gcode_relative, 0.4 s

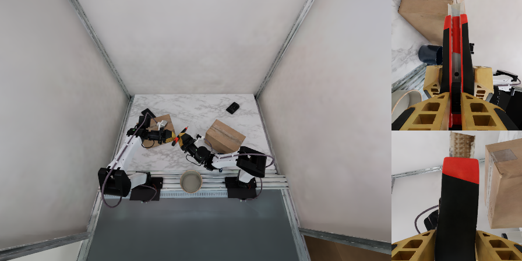R 223 83 235, 72 68 9, -6 20 -98, 37. L 215 116 244, 2 -96 -28, 5 -27 96, 9. Camera -157 1 984, 49 -1 -87, -1 -100 1

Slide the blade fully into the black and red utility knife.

T1 G91 G1 X2.0 Y-1.5 Z1.0 A0.4 B0.0 C-0.5 S0.0
T2 G91 G1 X3.9 Y-7.4 Z-7.2 A0.4 B1.6 C-0.5 S22.5
